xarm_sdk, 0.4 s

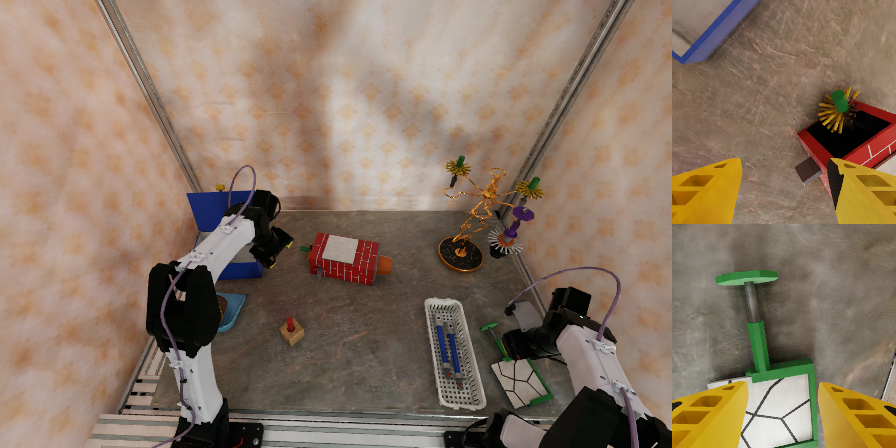R 210 -422 83, 28 -10 -95, 17 -97 15, 45. L 443 223 134, 31 -12 -94, 74 -58 32, 55. Camera -86 24 823, 69 3 -72, 4 -100 -1
right.set_servo_cartesian([210.3, -421.7, 82.8, 171.2, -15.0, 12.1])
right.set_gripper_position(413)
left.set_servo_cartesian([442.7, 222.9, 133.9, 161.0, -5.2, 53.7])
left.set_gripper_position(506)

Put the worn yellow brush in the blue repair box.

right.set_servo_cartesian([210.5, -421.8, 83.0, 171.2, -15.0, 12.1])
right.set_gripper_position(415)
left.set_servo_cartesian([491.4, 185.9, 127.8, 156.4, -2.1, 76.4])
left.set_gripper_position(415)
